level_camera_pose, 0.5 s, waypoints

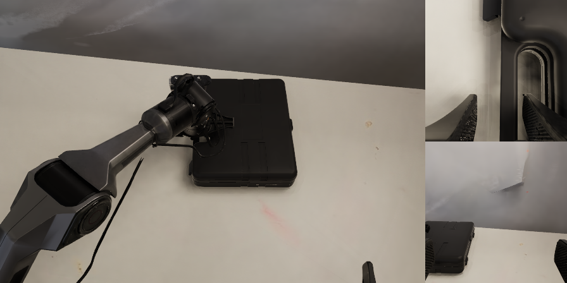R 252 500 141, 1 -2 100, 100 -1 -1, 100. L -42 701 515, -4 90 42, 100 4 1, 36. Camera 736, 0 82 57, 100 0 0
R563625285501498600600499499100 L490675379496590542600504501036

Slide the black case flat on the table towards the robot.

L490677380498590543600502501035
